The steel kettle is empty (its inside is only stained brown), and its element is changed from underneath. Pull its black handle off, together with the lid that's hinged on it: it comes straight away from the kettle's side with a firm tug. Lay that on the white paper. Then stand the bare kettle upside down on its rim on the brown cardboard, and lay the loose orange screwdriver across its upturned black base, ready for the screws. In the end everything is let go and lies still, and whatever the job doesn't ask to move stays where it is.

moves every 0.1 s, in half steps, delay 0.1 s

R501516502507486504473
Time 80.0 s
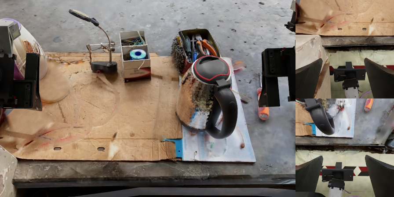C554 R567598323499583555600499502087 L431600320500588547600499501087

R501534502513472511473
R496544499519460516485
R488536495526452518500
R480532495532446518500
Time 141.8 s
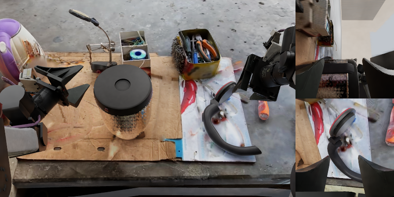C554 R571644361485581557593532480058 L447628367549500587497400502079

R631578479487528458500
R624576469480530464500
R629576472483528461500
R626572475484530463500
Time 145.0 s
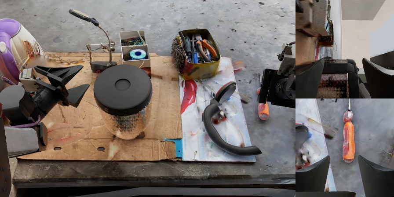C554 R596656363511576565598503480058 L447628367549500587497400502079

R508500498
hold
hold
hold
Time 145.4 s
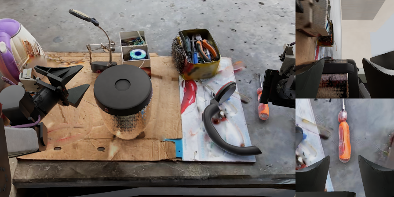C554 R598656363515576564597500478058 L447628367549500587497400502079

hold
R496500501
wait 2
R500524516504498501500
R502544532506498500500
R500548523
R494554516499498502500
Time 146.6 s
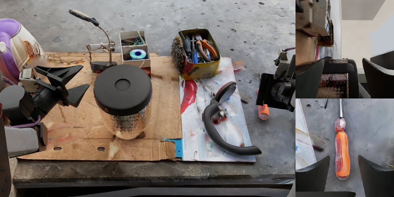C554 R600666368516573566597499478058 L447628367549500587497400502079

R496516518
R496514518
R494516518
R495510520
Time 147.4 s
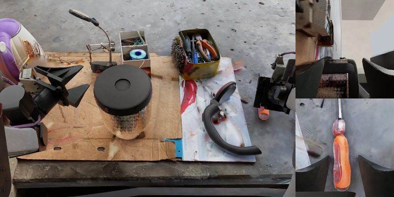C554 R601672371516573567597500478058 L447628367549500587497400502079

R493506512
R493506514
R493506512
R492506508
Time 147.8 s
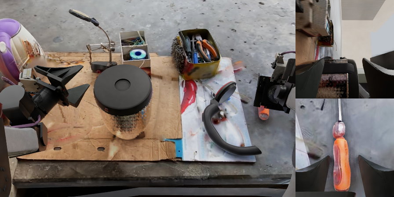C554 R601672372516572567597500478058 L447628367549500587497400502079

R491506505
R492506502
R492506500
R494506500
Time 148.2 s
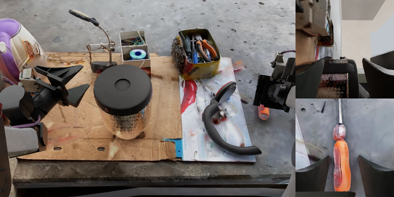C554 R601672373515572567597500478058 L447628367549500587497400502079

R494506500
R494506500
R493504498
R493504498
R493506498
R493504498
R495504497
R496504499
R496504499
R496504499
R496504499
R496504499
R496504499
R496502499500500500460
R498500499500500500460
R497500497498500501460
R499500496498500501471
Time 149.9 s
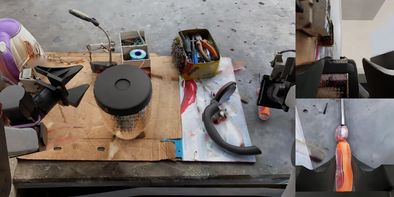C554 R601672373515572568598500478030 L447628367549500587497400502079

R501500496500500500471
R501500496500500500471
R500472494
R500442494
R495410497501498498490
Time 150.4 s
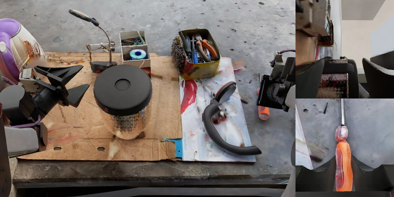C554 R600672373514573567598501478030 L447628367549500587497400502079

R499380504507498494490
R490346509513494488490
R504348524523496484490
R522354536532500481490
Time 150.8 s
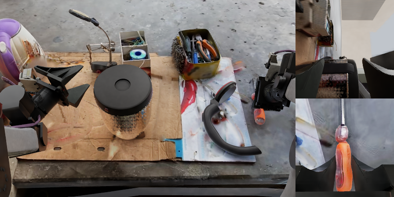C554 R593670367506582557598505482030 L447628367549500587497400502079

R515336531532496479490
R518356522528498480490
R493328520529492478490
R502342522531494477490
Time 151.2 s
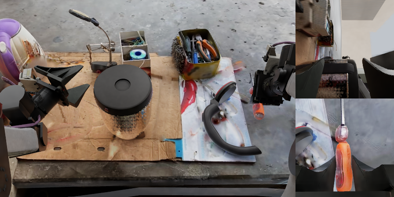C554 R589663368504582557599506485030 L447628367549500587497400502079

R515358525531498477490
R503346518529494478490
R476332504527490476490
R482336511529490478490
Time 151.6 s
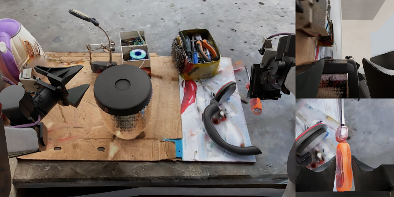C554 R583655367501582557599506490030 L447628367549500587497400502079

R506350523535496476490
R500348515533496477490
R470346498527492478490
R480352501527492478490
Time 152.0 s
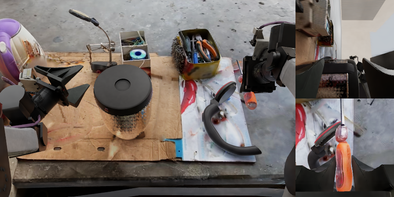C554 R573645366498582557600504498030 L447628367549500587497400502079

R463334508534490479490
R494356508534498481490
R475356498532496481490
R450348491530492482490
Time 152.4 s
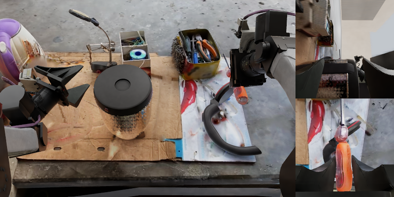C554 R563637366495581559600502506030 L447628367549500587497400502079

R466358497531496483490
R469358502536498486490
R476366494534500489490
R472368489532500489490
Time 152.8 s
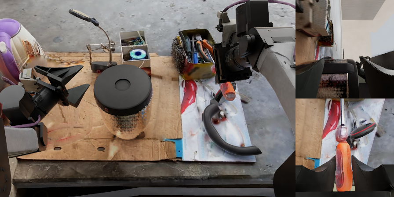C554 R551629364491581559599500515030 L447628367549500587497400502079

R480376495532500489490
R478374495533500491490
R475376490533502491490
R461374488533500493490
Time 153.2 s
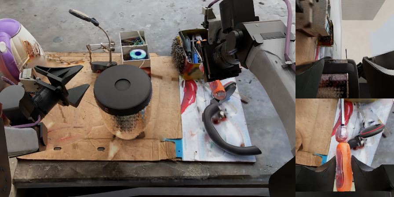C554 R540624362488581558598499521030 L447628367549500587497400502079

R477382492533502493490
R480384493534502495490
R477386490532500496490
R460384488532498498490
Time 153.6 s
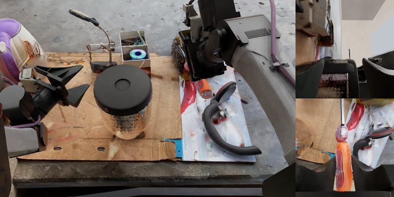C554 R529620359485580558596499527030 L447628367549500587497400502079

R476392494532500498490
R476402496531500498490
R472412495527500499490
R455412495527496499490
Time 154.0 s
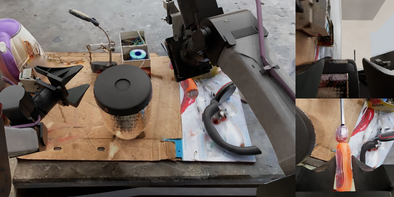C554 R518614356480578559594499534030 L447628367549500587497400502079

R469422502525500500490
R470436506523500500490
R467442507521500501490
R451440503521496503490
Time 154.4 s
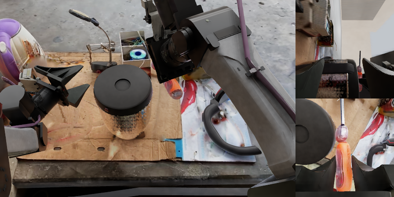C554 R505612353474578558591499541030 L447628367549500587497400502079

R469438506521498503490
R471440508521498503490
R463444508520496505490
R448448506520492507490
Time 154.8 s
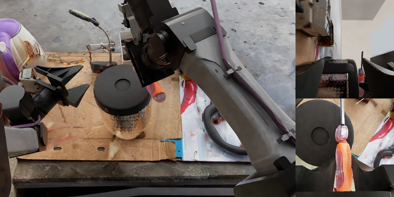C554 R494612351469578555588501548030 L447628367549500587497400502079

R467448507518496506490
R472452510518498506490
R475454515520498507490
R477452514520498507490
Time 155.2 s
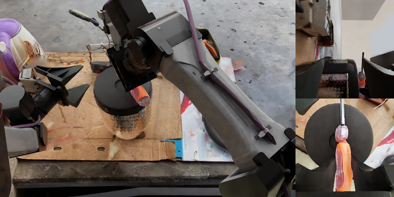C554 R485615350466579552585502553030 L447628367549500587497400502079

R488458516521500509490
R501464520521504509490
R514462521520506507490
R522466513518506504490
